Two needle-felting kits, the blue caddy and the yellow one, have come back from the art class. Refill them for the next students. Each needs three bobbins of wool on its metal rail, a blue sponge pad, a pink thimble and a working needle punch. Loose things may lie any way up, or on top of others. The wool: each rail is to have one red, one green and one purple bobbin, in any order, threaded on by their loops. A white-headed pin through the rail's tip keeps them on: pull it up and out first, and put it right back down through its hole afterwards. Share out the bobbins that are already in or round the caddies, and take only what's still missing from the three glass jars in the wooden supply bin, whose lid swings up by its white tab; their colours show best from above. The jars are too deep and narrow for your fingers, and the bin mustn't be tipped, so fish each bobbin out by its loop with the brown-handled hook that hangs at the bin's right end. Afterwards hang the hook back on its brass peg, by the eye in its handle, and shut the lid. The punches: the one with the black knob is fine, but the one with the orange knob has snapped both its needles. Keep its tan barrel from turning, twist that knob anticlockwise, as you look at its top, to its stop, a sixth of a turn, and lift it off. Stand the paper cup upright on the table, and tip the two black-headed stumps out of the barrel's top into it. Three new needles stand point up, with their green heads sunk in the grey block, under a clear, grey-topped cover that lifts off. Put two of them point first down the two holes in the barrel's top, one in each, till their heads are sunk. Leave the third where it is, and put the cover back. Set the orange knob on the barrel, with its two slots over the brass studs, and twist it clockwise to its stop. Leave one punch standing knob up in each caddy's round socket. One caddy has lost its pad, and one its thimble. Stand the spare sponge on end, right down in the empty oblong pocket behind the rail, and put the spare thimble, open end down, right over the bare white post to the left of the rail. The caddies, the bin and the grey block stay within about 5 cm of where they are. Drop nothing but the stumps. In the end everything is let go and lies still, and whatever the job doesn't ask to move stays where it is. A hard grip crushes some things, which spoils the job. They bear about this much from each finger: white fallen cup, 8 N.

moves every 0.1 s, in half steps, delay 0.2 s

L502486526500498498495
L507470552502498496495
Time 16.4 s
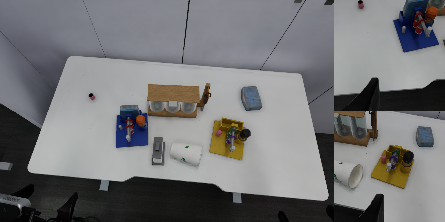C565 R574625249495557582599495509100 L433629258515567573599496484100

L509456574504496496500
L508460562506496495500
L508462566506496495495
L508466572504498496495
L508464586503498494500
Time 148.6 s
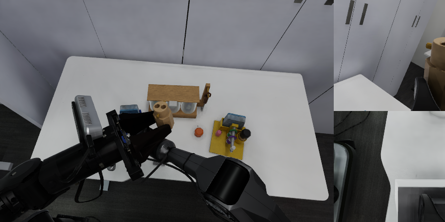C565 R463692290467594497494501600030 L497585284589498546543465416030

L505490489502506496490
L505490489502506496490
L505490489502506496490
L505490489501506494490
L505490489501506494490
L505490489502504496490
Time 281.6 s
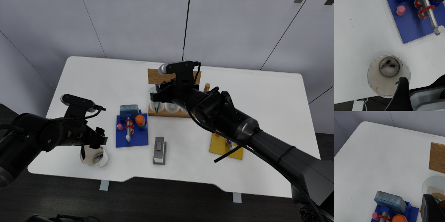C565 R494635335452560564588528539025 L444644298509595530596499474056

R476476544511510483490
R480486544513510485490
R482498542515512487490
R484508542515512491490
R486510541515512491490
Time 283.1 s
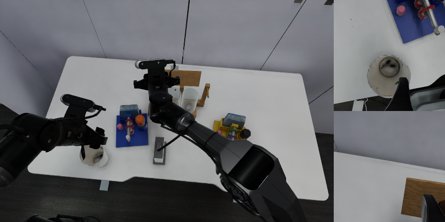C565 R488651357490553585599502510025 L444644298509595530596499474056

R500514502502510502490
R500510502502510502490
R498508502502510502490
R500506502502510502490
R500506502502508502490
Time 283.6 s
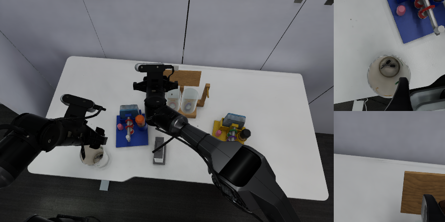C565 R488656358496552585600502503025 L444644298509595530596499474056

R502502502500506502490
R502496502
R500492500
R500492500
R500492500
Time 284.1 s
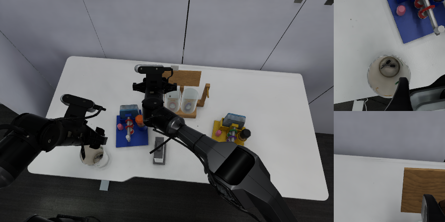C565 R488658358499552585600502500025 L444644298509595530596499474056

R500492498
R498492498
R500492498
R500492500
R500492500
R500492500
R500492498
R500492498
R500492500
R500492500
R500492500
R500492500
R500492500
R500492500
R500492500
R500492500
R500494500
R500496500
R500496500
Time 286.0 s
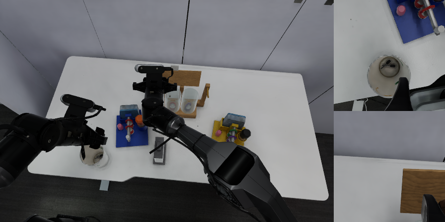C565 R488658358500552585600503499025 L444644298509595530596499474056

R498496500
R500496500
R500496500
R500504500
R500514502
R500522502
R498528502
R498532500
R498526500
R498526498
R498528498
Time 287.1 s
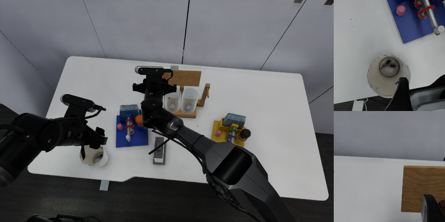C565 R488660358500552586600503498025 L444644298509595530596499474056

R498532500
R500536500
R500530500
R500522498
R500518498
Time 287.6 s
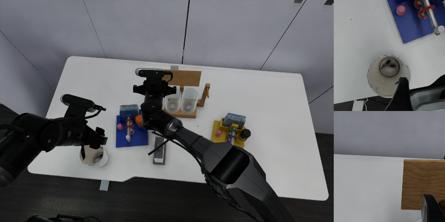C565 R488662358501551586600503497025 L444644298509595530596499474056

R500518498
R500516500
R500516498
R500516500
R500516500
R500516498
R500518498
R500518498
R500516498
R500516500
R500516500
R500516498
R500516498
R500516500
R500516498
R500516498
R500516498
R500516498
R500516498
R500518498
R500516498
R500516498
R500516498
R500516498
R500516498
R500514500
R500512500
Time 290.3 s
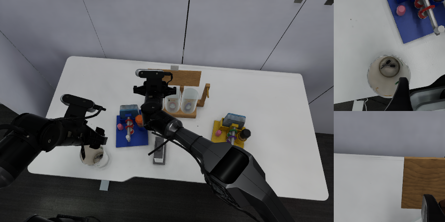C565 R488663358500551586600503498025 L444644298509595530596499474056

R500508500
R500506498
R500504498
R500504498
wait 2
R500508498500500498490
R502514500
R502518498500500496490
R502516498
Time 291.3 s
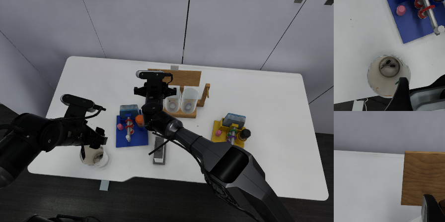C565 R488665358500552586600502499025 L444644298509595530596499474056

R500510498
R500504500
hold
hold
hold
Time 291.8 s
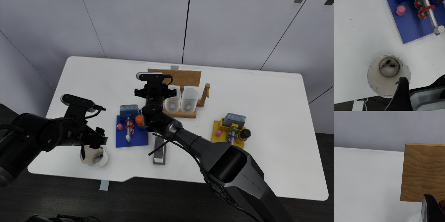C565 R489667358500552585600501499025 L444644298509595530596499474056

hold
R497500494
R497500488498500500490
R497500484
R496496482496500500490
R493490485
R491486489
R496474496498502502490
R500460502494502503490
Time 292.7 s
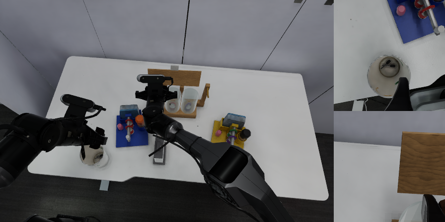C565 R489669356501554584600500499025 L444644298509595530596499474056

R500432504494496503490
R501406506496492502490
R500380504500482502490
R498366504502476502490
R496360500502470502490
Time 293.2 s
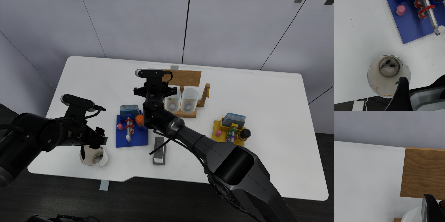C565 R489661356498557582600500502025 L444644298509595530596499474056

R494364497502468500490
R495370492500470500490
R497370488500474500490
R505390471500498502490
R516416454500522502490
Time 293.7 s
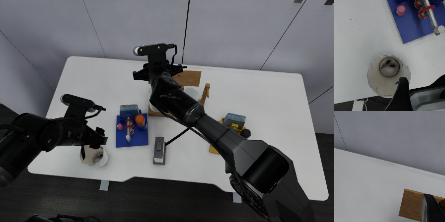C565 R488635357483557580598500520025 L444644298509595530596499474056

R527466445498540502490
R525502440500546502490
R527532441500546502490
R531552445500548502490
R525538462500534502490
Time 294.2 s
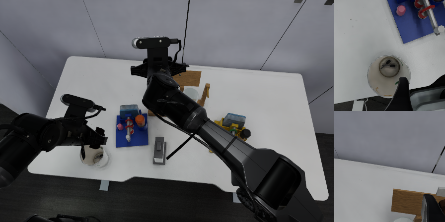C565 R492625349497557582600500504025 L444644298509595530596499474056

R521544466500532502490
R521558466500530500490
R521566464500530500490
R521576464498530498490
R517576468498526498490
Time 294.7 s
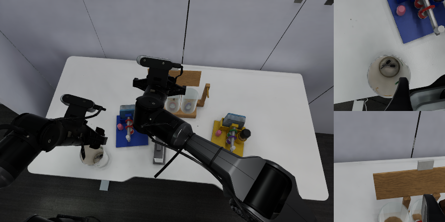C565 R497635341515557581598502480024 L444644298509595530596499474056

R515572470500524498490
R512552477500516498490
R508542481500514498490
R509536483500512498490
R509534483502512498490
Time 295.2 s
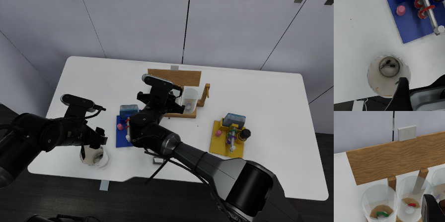C565 R500649336528557577594501465024 L444644298509595530596499474056

R507532485502510498490
R507526485500508498490
R505522488500506498490
R507520487500506496490
R507520487500506496490
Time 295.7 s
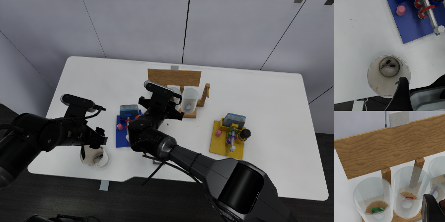C565 R500655334532557576592502460024 L444644298509595530596499474056

R507520487500506496490
R505516489500506496490
R505510489
R503504492
R501498492
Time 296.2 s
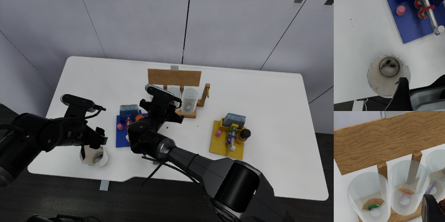C565 R501659333534558574591502458024 L444644298509595530596499474056

R501498492
R501498494
R501498494
R501498494
R501498494
R501498494
R501498494
R501498494
R501498494
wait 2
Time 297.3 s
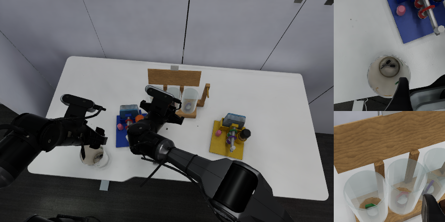C565 R502659332535557574590501457024 L444644298509595530596499474056

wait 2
R493462517502486500490
R485424532504472500490
R476406544506460499490
R473404553506454499490
R473422553506452499490
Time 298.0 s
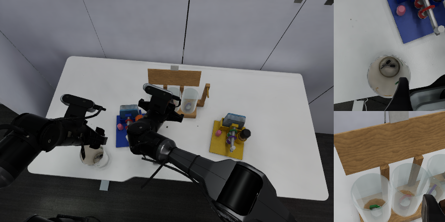C565 R500654334530556577593501463024 L444644298509595530596499474056

R472436551504452498490
R470448549504452498490
R468454549504450498490
R468466547504450500490
R466478547504450502490
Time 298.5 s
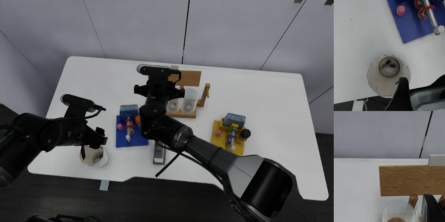C565 R494640344505554584600501493024 L444644298509595530596499474056

R467514535502470504490
R470544523502490504490
R479566510498510504490
R482568502498520502490
R488556495498524502490
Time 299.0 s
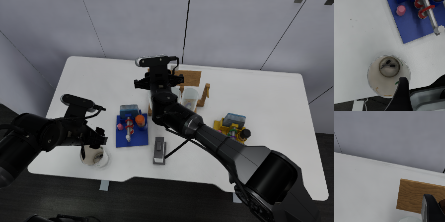C565 R490642352489553584599501513024 L444644298509595530596499474056

R494528499500518504490
R496520500500514504490
R496516502500514504490
R496516500500512502490
R496518498500512502490
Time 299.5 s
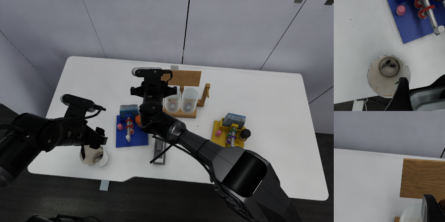C565 R488653351500554584600501500024 L444644298509595530596499474056

R496518498498510504490
R496516498498510504490
R496514498498508504490
R496514498498508504490
R496510498498506504490
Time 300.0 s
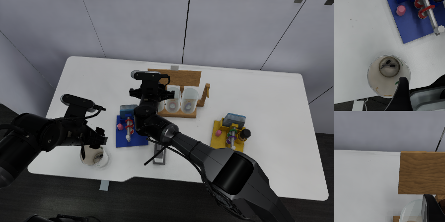C565 R488657351506554584600500493024 L444644298509595530596499474056

R496506498
hold
R496498500
R496496500
R496496500
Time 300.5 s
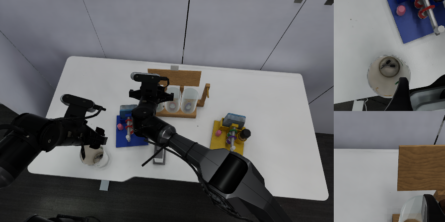C565 R488659350509554584599500490024 L444644298509595530596499474056

R496498500
hold
hold
hold
R498516502
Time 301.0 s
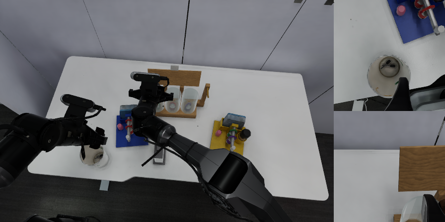C565 R487659350508554584599501489024 L444644298509595530596499474056

R498532504
R500548504
R499554506
R498536504
R500522504
R503508510
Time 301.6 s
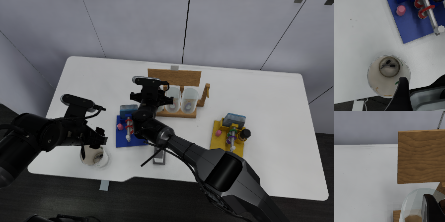C565 R488666350510555583599502487024 L444644298509595530596499474056

R507502515502498500490
R508502519504498500490
R508500523
R506498520
R503496516
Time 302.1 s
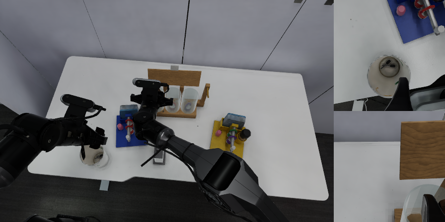C565 R488668351509554583599501488024 L444644298509595530596499474056

R499480508504498500490
R496466502
R500440504506492499490
R507416505506488499490
R506390503504478500490
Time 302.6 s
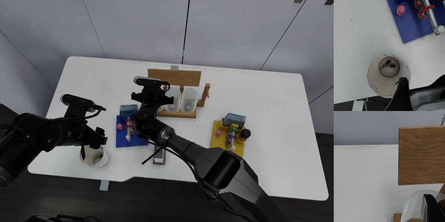C565 R488667352509554584599502488024 L444644298509595530596499474056

R502376504504468498490
R501372506502462498490
R503372506502462500490
R502376500502460500490
R499376494502460498490
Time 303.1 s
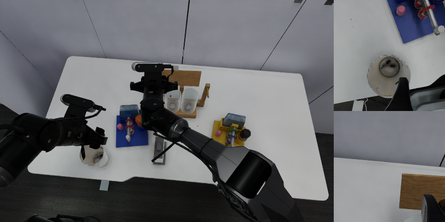C565 R488644352496552586600502504024 L444644298509595530596499474056

R495404468500462498490
R491430443500466498490
R490452435502472500490
R489464425502472500490
R490466417502470502490
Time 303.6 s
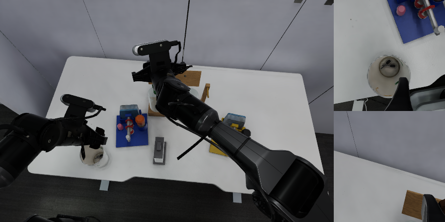C565 R489625348477553582597501526024 L444644298509595530596499474056

R491468421502472502490
R493478418502472504490
R494490414502470504490
R496498416500472504490
R487516425498468504490
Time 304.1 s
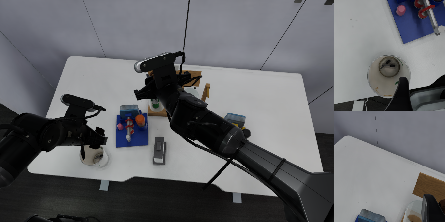C565 R489620332465554577591501541024 L444644298509595530596499474056

R480532432496466504490
R477538442497468506490
R474540460497474506490
R472538476497478508490
R471540487495480509490
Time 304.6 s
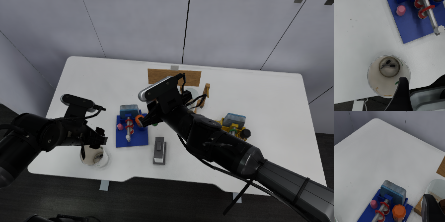C565 R487627318451556566582504557024 L444644298509595530596499474056

R471550489495482507490
R480550498495488507490
R486540505499492506490
R492546523503496508490
R495552531503496508490
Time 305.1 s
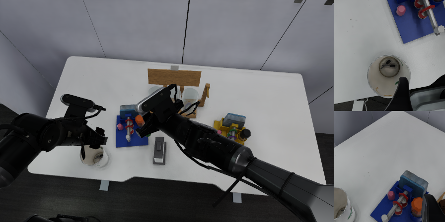C565 R482636315442557558575509565024 L444644298509595530596499474056

R499544528505502508490
R511546535511508505490
R520548544512514503490
R527548552514516503490
R526534542512512501490
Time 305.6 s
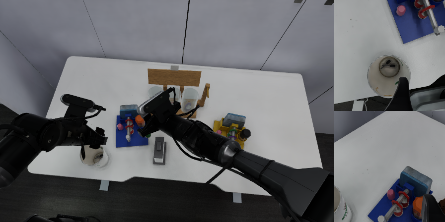C565 R481647319441556558574511566024 L444644298509595530596499474056

R527524536512512501490
R527518532512512499490
R529518530510512499490
R529516528510512497490
R526514524508510497490
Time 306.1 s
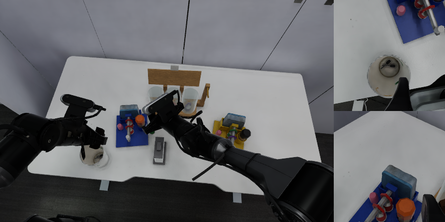C565 R485655325445554564579507561024 L444644298509595530596499474056

R522510522508508499490
R522508522508508499490
R522508522508508499490
R524508520508508499490
R522506518508508499490
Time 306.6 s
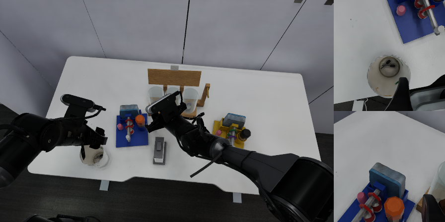C565 R487658328449554567581504558024 L444644298509595530596499474056

R517502514506506499490
R515500513506506499490
R513496513506504499490
R513496511506504501490
R511496511504504502490
